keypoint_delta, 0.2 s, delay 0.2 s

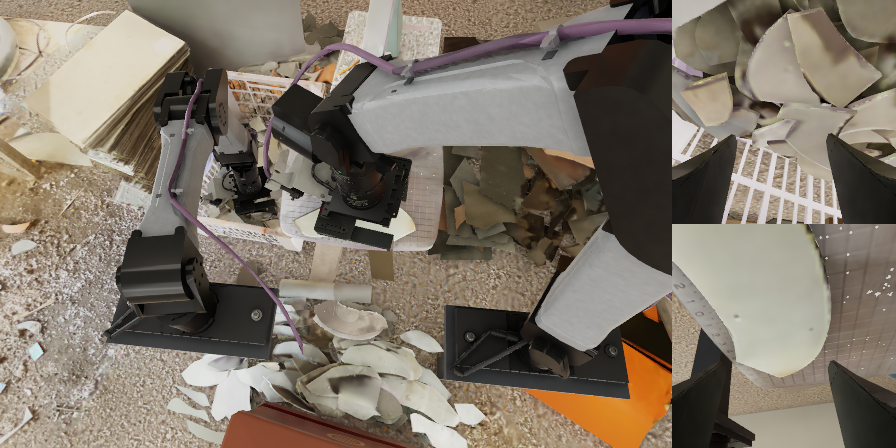R 58 536 231, 9 99 5, 29 -8 95, 76. L -221 963 484, -7 100 -3, -26 1 96, 69. Camera 1060, -4 92 39, 100 4 0

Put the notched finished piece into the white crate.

R534436474494502516493496506 L506408524477492514473504504
